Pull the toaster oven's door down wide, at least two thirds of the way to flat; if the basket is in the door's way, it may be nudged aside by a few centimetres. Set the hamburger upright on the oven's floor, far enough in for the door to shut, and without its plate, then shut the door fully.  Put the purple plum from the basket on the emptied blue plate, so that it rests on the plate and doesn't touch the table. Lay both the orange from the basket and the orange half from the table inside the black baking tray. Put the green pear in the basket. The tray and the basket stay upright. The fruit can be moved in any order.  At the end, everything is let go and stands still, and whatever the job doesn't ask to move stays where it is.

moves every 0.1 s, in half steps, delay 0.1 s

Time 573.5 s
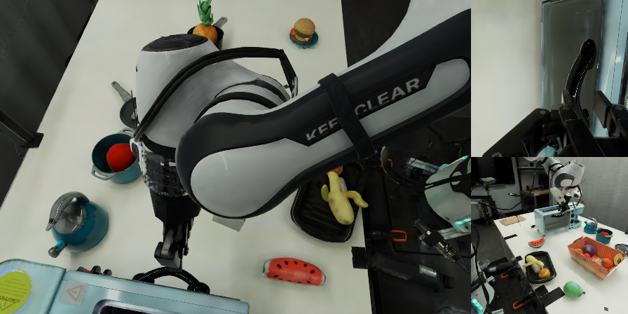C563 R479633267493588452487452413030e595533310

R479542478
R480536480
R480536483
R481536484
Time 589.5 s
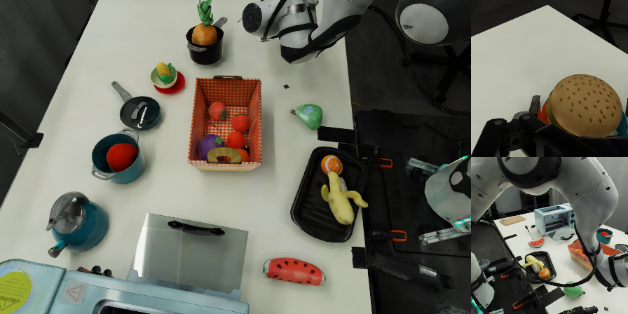C563 R563675466558555560571500430072e582561356

R500500497497500500460
R500502497497500500460
R500502497497500500460
R500502497497500500460
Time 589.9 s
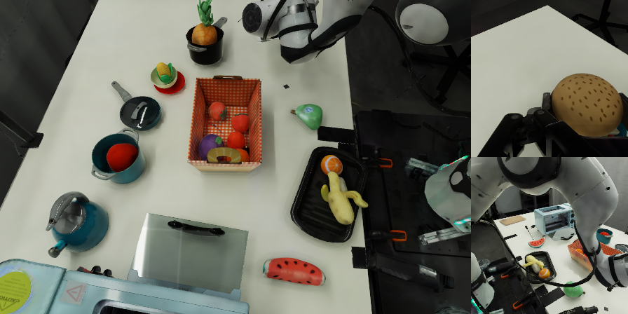C563 R563675466558555560571500430069e582561356

hold
hold
hold
hold
R499472496
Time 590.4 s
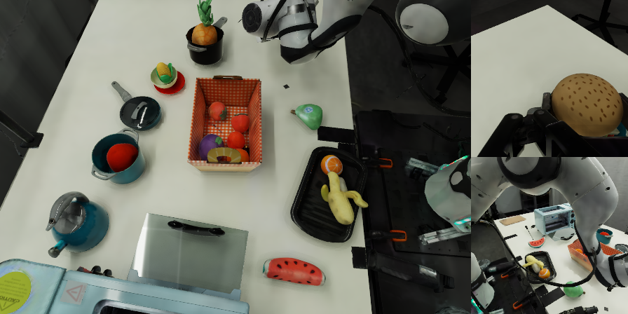C563 R563675466558555560572499430069e582561356

R499444496
R493414468498510504490
R487390440499520506490
R474394389498534511490
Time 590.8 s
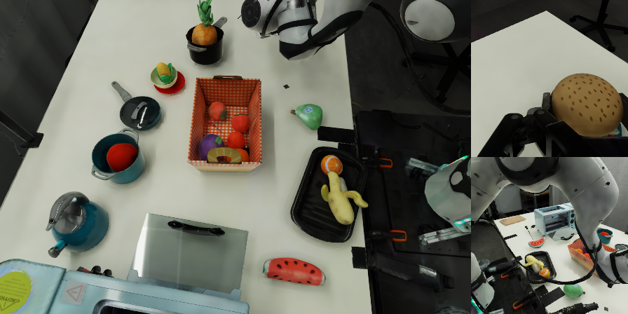C563 R563668464561556557569499427069e583558354

R467408350498546511490
R461428322500552513490
R459440313501558512490
R458448319505560514490
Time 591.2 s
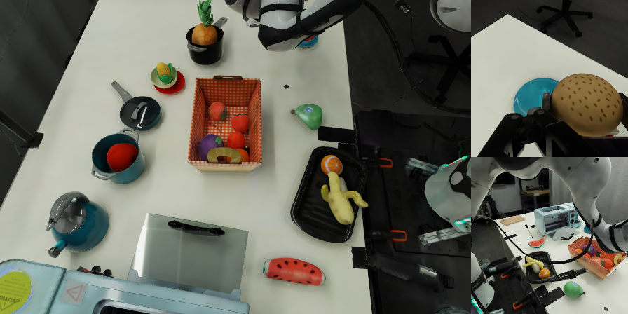C563 R557656440569561538549499413069e585550348

R459450326507562512490
R459448333508562514490
R458448334507564512490
R456446333508566511490
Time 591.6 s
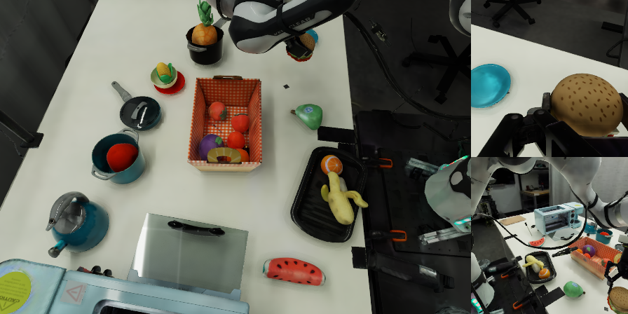C563 R551650412574566514520499402069e585547342

R455446331508566511490
R451450332508566511490
R448452331508566511490
R444458332509568508490
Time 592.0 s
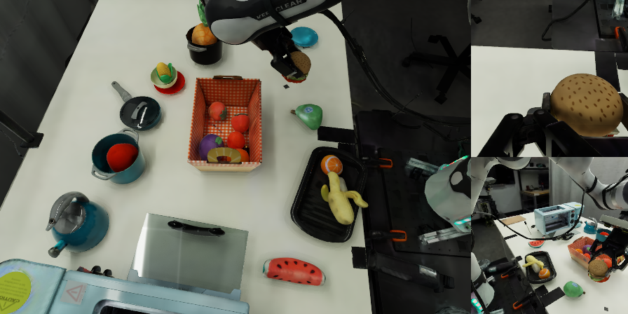C563 R543644385570570489488497401069e586544338

R441462332509570508490
R434470332507570502490
R429476333505572496490
R426484335501572492490
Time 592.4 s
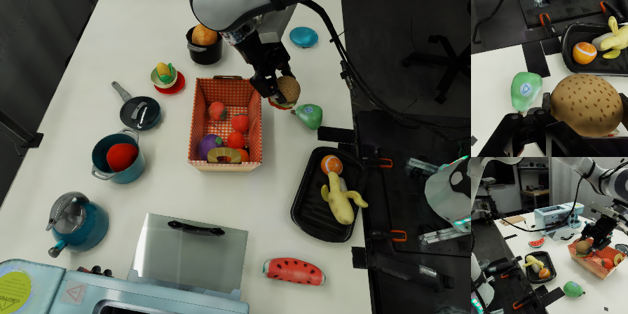C563 R531639358559573466455494411069e588541335

R421492339499574488490
R415500344499574486490
R408506349498574484490
R402518351498574484490
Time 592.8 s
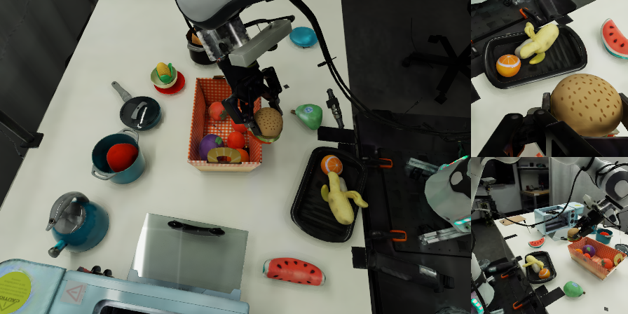C563 R517636333546568443427491432069e587541332

R401526352497574482490
R401532352497574482490
R401534352496574481490
R402534351496574481490
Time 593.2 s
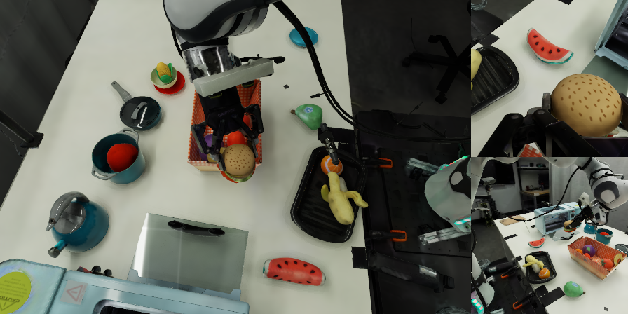C563 R500637309525562426408491461069e586541329

R404532352496574481490
R410534355496574481490
R420536357494572482490
R438544369497558482490
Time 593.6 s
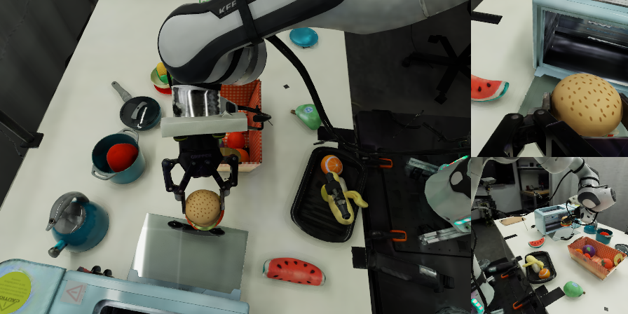C563 R483640285500556417400493495069e585541323

R457550383500546483490
R471558394502530486490
R474568402503520488490
R478580411503514488490
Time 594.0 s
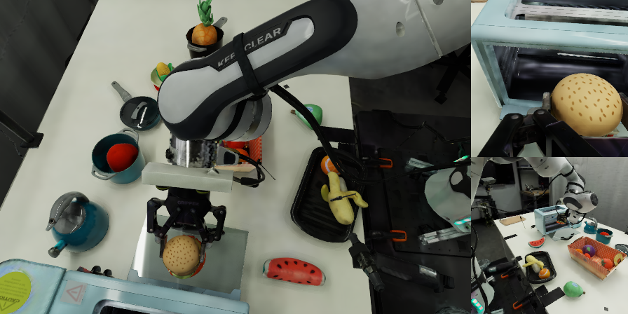C563 R477645265489554417401496511069e584542317

R477588417504510489490
R475582431503510490490
R474574442503508490490
R473564450504508492490
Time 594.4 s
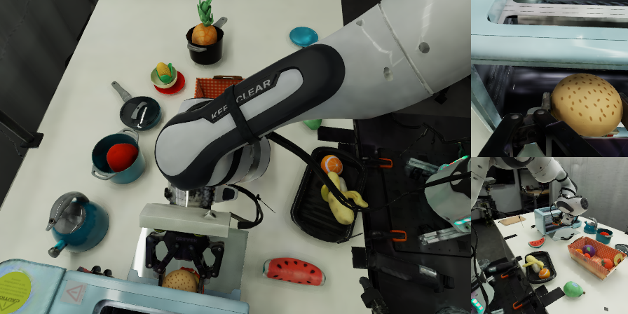C563 R477653253489554417401498512068e580546313

R475560456502508493490
R475558456502508493490
R476558455502508493490
R479556458505508494490
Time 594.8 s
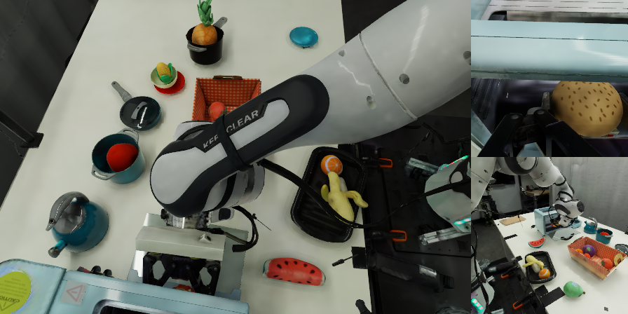C563 R475658246489554416401498512068e577550310

R480554463505508494490
R482544476505508494490
R483536488505508494490
R486528498505508494490
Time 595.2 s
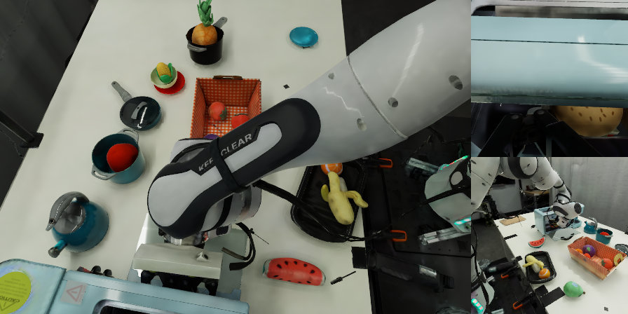C563 R474662241489554417401498512068e575553308

R487526502504508492490
R488524501504508492490
R490526503504508492490
R491524502504506495490
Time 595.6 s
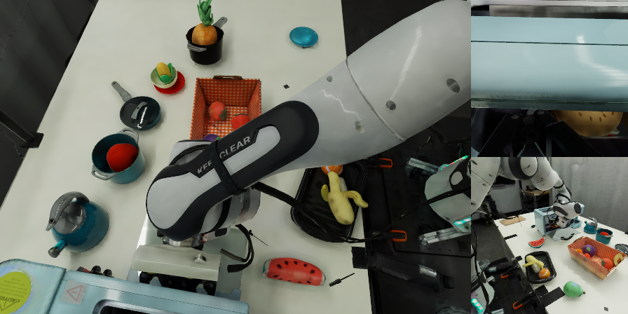C563 R473662242488555417401499513068e575554308

R494520499502504496490
R497512500
R497504500
hold
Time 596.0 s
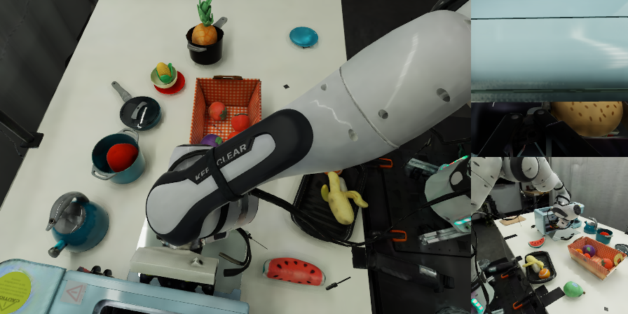C563 R472665241488556418401501515068e574556307

hold
hold
hold
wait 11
R503500500500500500516
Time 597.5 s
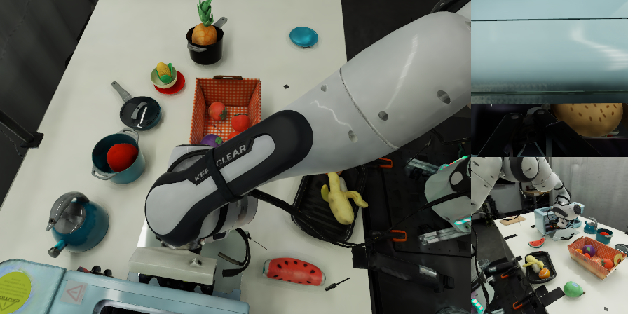C563 R472665241488556418401501515068e574556307

R503500500500500500516
R503500500500500500516
R503500500500500500512
R503498500
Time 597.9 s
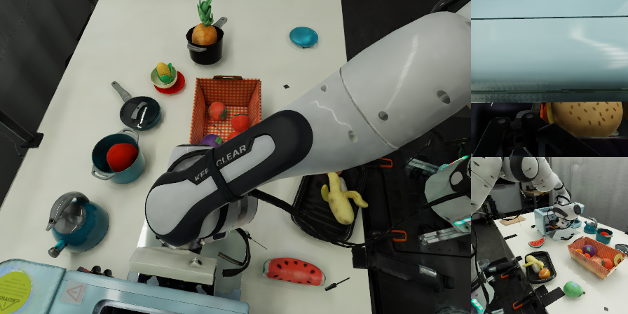C563 R472665242488556418401501515084e574555307

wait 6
R503486518
R506474535
R513450570
R520426600
R528408624
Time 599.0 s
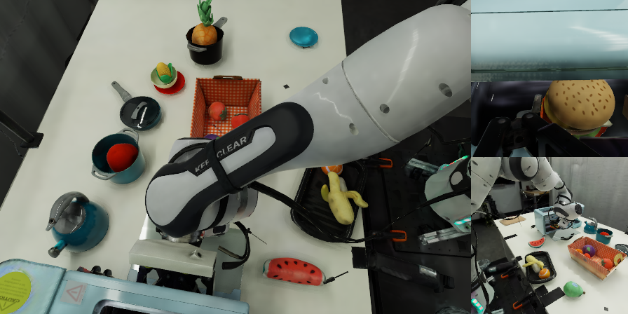C563 R472662248486555418401501517084e576553310

R535400636
R541408627504494499500
R543422613506494501500
R539442586506494498500
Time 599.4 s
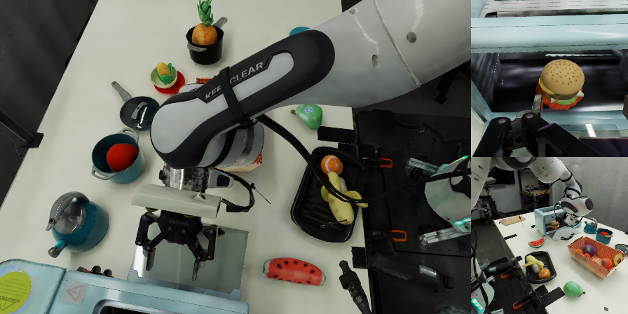C563 R473647267485553417402500518084e582545316

R535458566506494498500
R529480538508492497500
R523494520508494497500
R520502510506494495500
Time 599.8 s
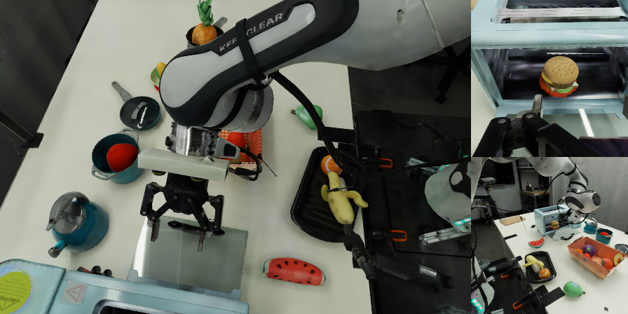C563 R475641274485553417402499518084e586540319

R518506507506494495500
R516504505506494495500
R515504506508494497500
R512500506505496496500
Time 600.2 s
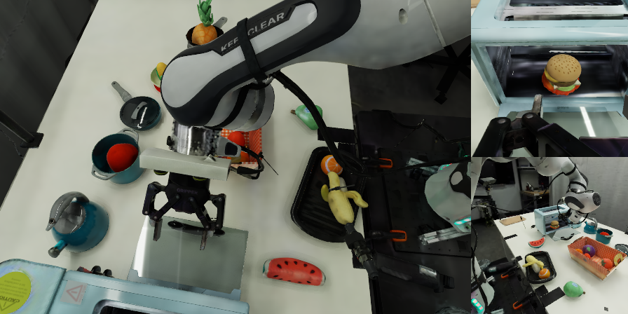C563 R477642275486555417401499516084e586540319

R508498504
R504496502
R501496502
hold
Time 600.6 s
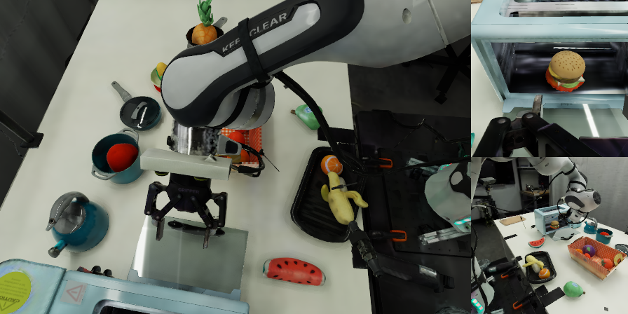C563 R478642275488556418401500515084e586540319

hold
hold
hold
hold
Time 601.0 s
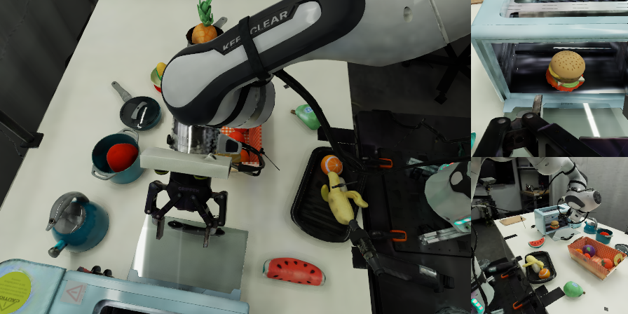C563 R478642275488556418401501515084e586540319

hold
hold
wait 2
R520514513500508500460
R541528524500514500460
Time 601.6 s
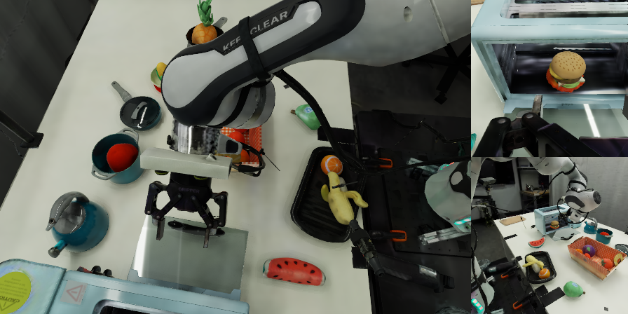C563 R478642275488556418401501515084e587539320

R578550544503528500460
R605560559502538503460
R628568566502542506460
R641570574502542506460
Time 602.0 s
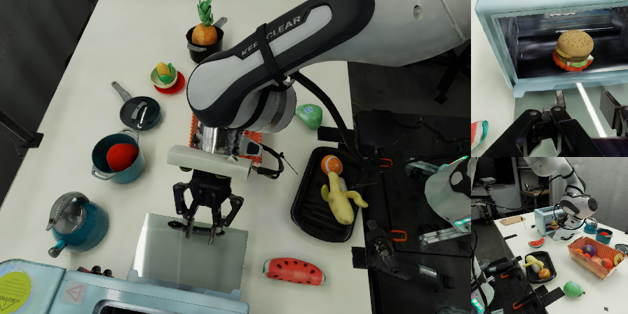C563 R490652283478557421404504529032e592535320

R641576574502542506468
R634580574504542505485
R608584564505544506500
R587586555506546505500
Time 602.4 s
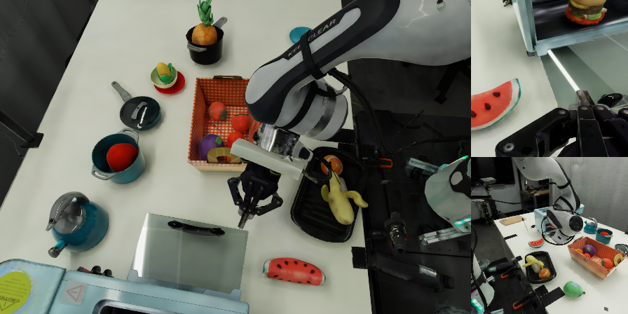C563 R510665293463558427412504548000e599530322

R549578535506542505500
R520570520508538504500
R485558496507526502500
R462554479507516502500
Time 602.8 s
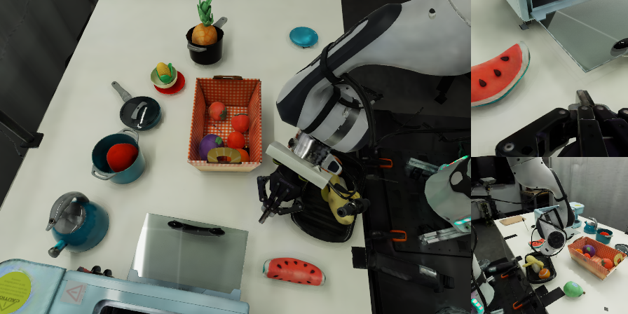C563 R518674296449558436423503564000e598530322

R445548464505508504500
R435546457505504504500
R436542461507504502500
R442540469507504502500
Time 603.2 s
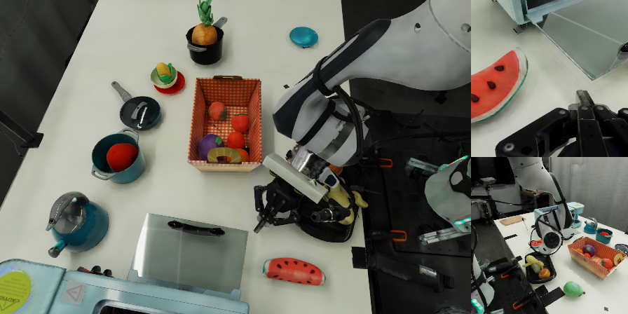C563 R514677290448558437424503565000e595532321

R454536485507504502500
R465530496507504502500
R472528506507504502500
R476524508507506502500
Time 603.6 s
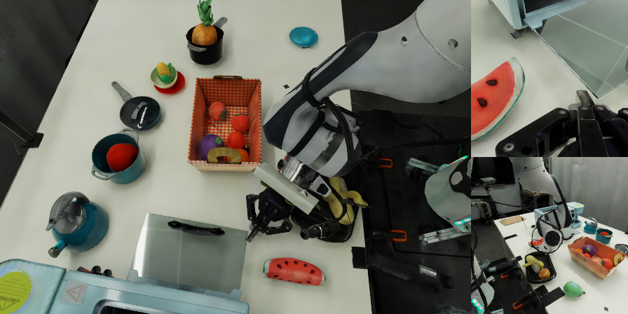C563 R511678287448558437424503565000e592534319

R478524507507506502500
R478524507505506504500
R480522503504502502500
R484518502
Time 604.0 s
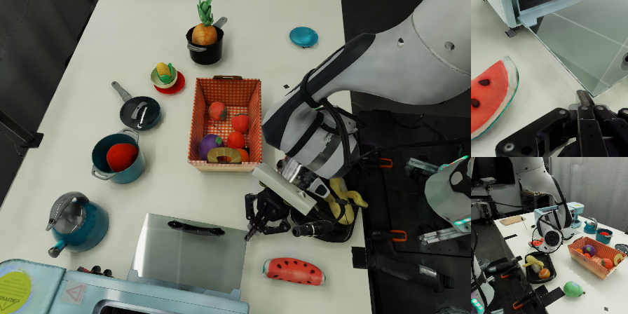C563 R509680287447558439425501566000e591535319

R491512504
R496504505
R501498504
R502494503
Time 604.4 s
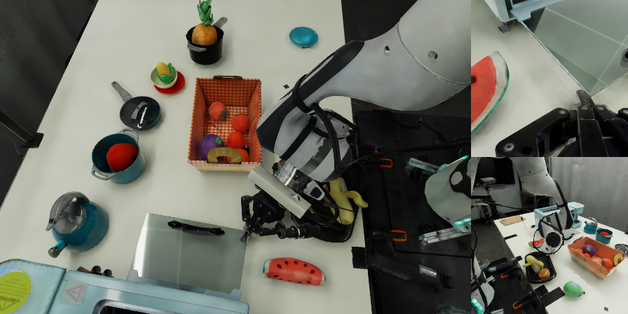C563 R508682288447559439425501566000e589537319

R503492500
R503492498
R503492498
R503492498
R502492499
R503492500
R503492500
R503492500
R503492500
R503492500
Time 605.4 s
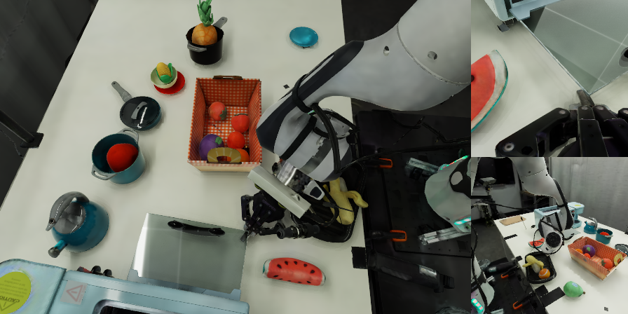C563 R507682288447559439425501566000e589537319

R504494499
R506496501
R507498500
R507500500
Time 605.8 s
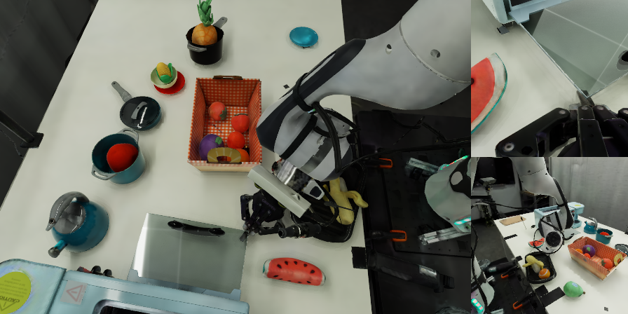C563 R507681288447559439425500566000e589537319

R504500499
hold
hold
R496474501
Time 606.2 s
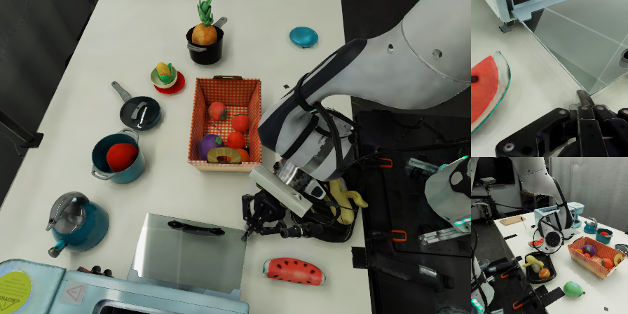C563 R508681288447559439425500566000e591536319

R492450503
R487418500
R486396495
R483378480
R480370467
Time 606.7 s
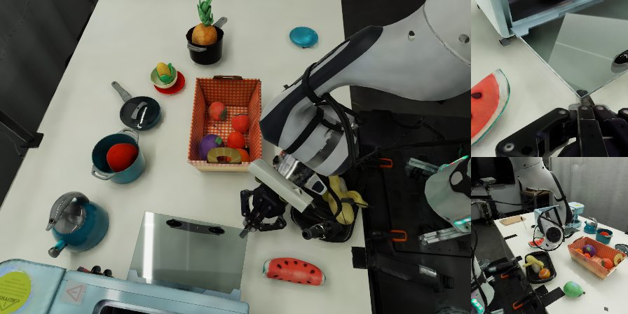C563 R506671289446558440426501567000e597531318

R483376445505492496500
R489386428508484494500
R488402414510480493500
R485414406510478493500
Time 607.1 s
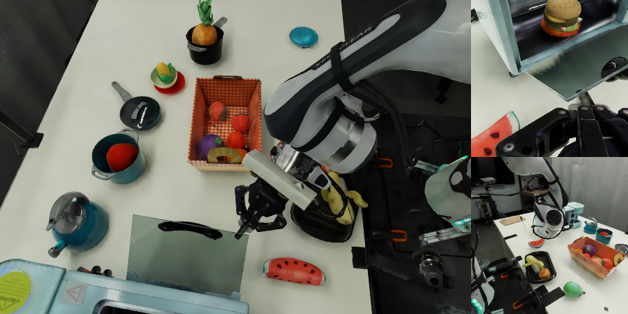C563 R504654281450560438423500563000e607525315

R481432404510480493500
R474446402510480493500
R473464408510482493500
R472476416508484494500
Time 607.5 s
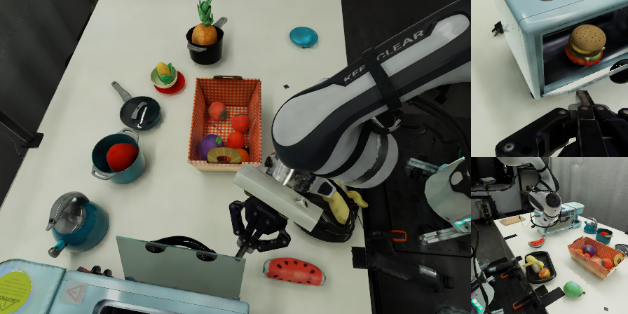C563 R503645268458564436416500555000e613522312

R473488430506490495500
R473496445505494496500
R472504456
R473508460
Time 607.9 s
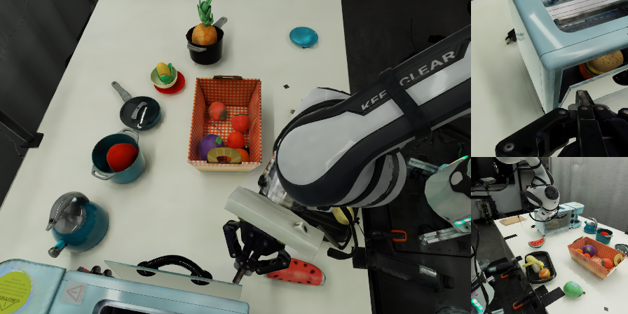C563 R503641260461566435414500551000e613522310

R473510470
R472514476
R472514483
R472516486
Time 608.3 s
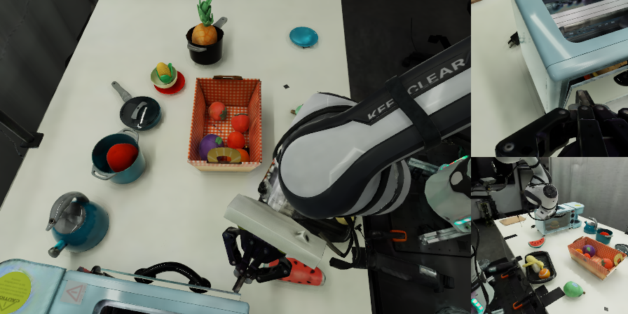C563 R503641258462566435414500551000e613522310

R472516486
R472516486
R473516488
R478516491
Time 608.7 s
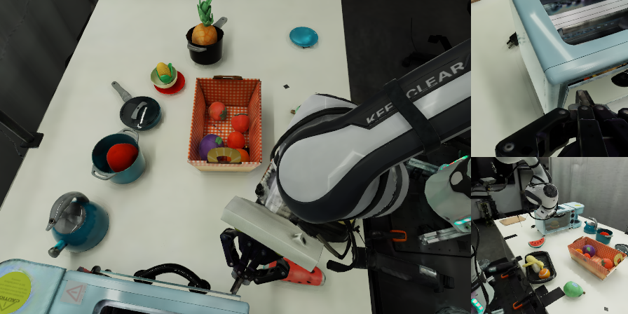C563 R501641257462567436414500551000e612523309

R486514495
R494508499
hold
R504494499
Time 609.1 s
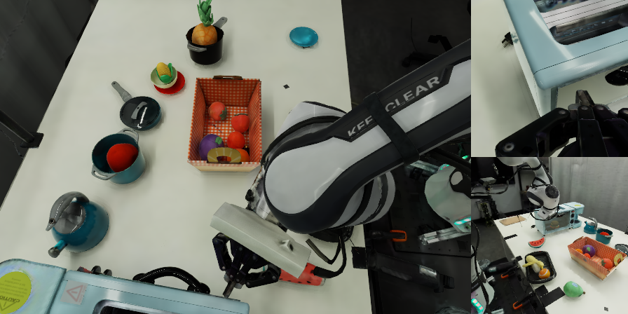C563 R499644256463567436414501551000e609524309

R507490500
R507490500
R507490500
R507490500
R507490500
R507490500
R507490500
R507490500
R507492500
R507494500
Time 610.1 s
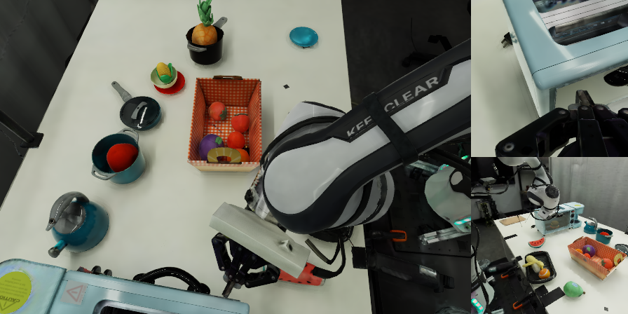C563 R498643256462567436414500551000e609524309

R507498500
R506502501
R506504501
R504504502
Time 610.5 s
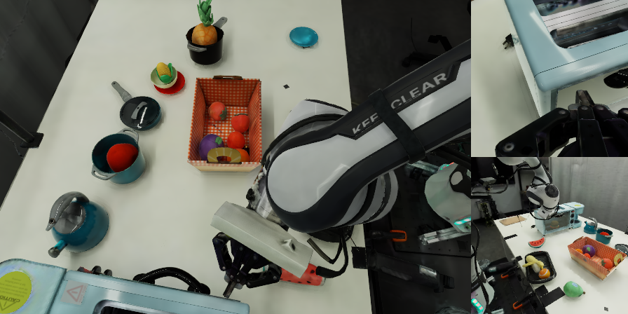C563 R499642256462567436414500551000e610524309

R501504502
R501504502
R500504503
R500504503
R497502502
R497502502
R497502502
R507484522500502500540
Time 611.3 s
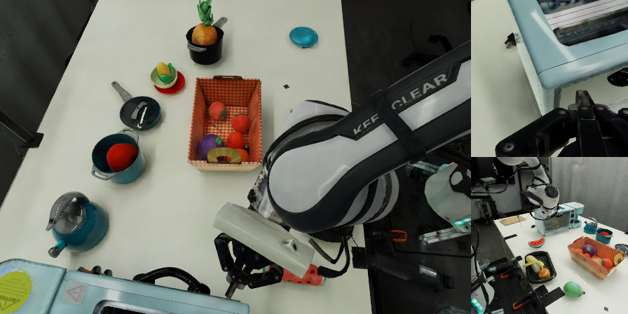C563 R500643256463567436414501551000e610524309

R517466542500502500540
R523454588500506497540
R530446626501508492540
R522464662501516484540
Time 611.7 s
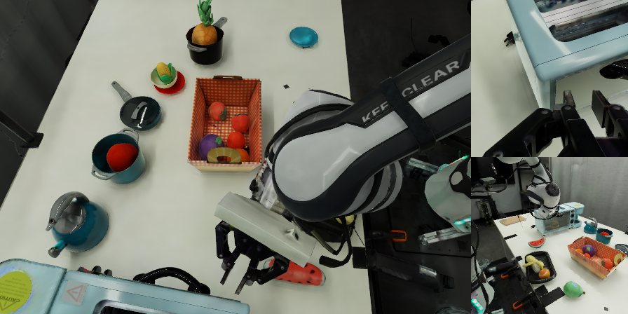C563 R501639264463568437415502552040e614522311

R511488677499520478540
R500512683498524474536
R490530680500524473523
R484538678500524470510
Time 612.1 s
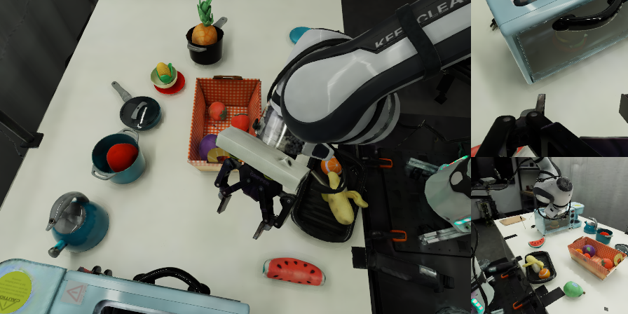C563 R503637290464572441422512562088e619520316

R476542674500522470500
R466544674500522470500
R455550677500522470500
R452554679500524470500
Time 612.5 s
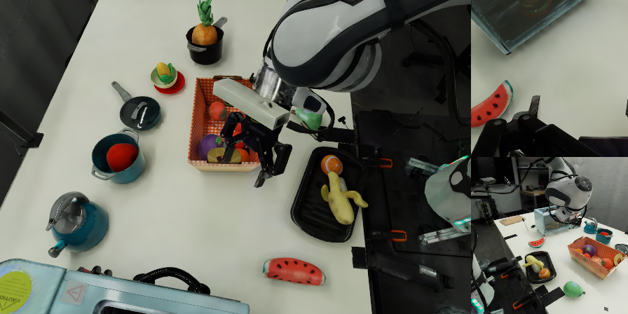C563 R503641316468577445433523571089e616522322

R450556680500524470500
R450556680501522472500
R452556679501520472500
R452558656501518474500
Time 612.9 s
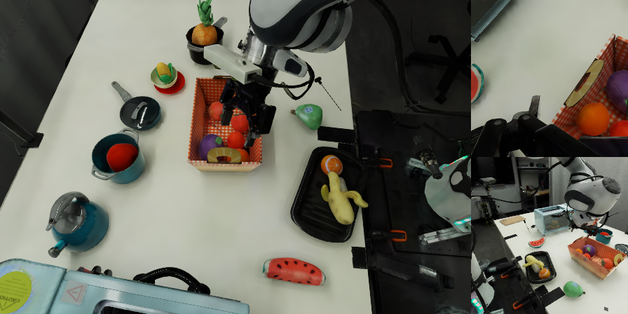C563 R500646341473581449447532579089e607526328

R454562638501516474500
R456570591501512482500
R457574555502506486500
R464560529502500493500
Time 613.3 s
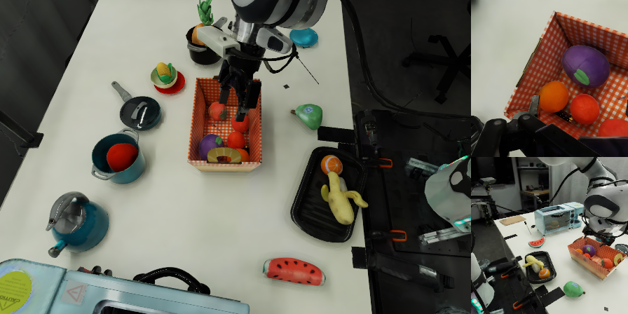C563 R497652356476583450457537582089e598532334

R473542518
R478524514
R480514513
R481512512
